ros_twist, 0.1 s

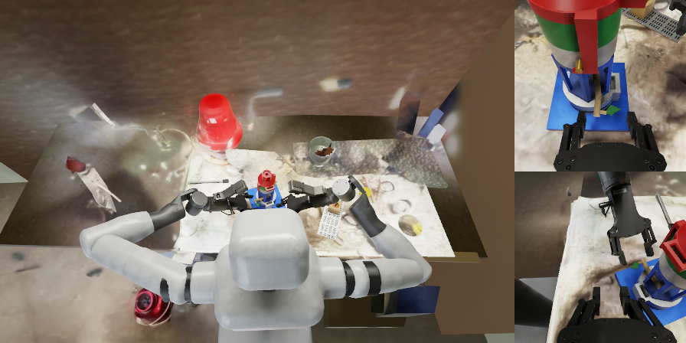R 295 -63 159, 2 82 -58, 100 -2 0, 26. L 360 39 80, 25 -78 -57, -95 -30 0, 55. Camera -124 25 1135, 52 -1 -86, -3 -100 -1

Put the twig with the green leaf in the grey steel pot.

right_twist: {linear: {x: 0.000, y: 0.000, z: 0.000}, angular: {x: 0.00, y: 0.00, z: 0.00}}
right_gripper: {position: 0.026}
left_twist: {linear: {x: 0.009, y: -0.019, z: -0.011}, angular: {x: 0.00, y: 0.00, z: 0.00}}
left_gripper: {position: 0.055}
